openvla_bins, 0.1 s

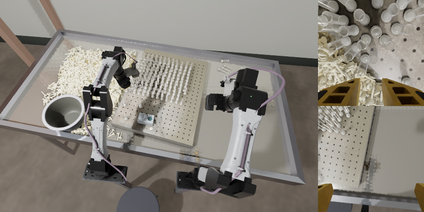R 263 -5 707, 2 5 100, 100 7 -2, 94. L -199 -130 1000, 10 39 92, 50 78 -38, 23. Camera 958, 2 -49 -87

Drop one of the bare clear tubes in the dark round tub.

128 128 128 128 128 128 255 128 128 131 128 128 128 59
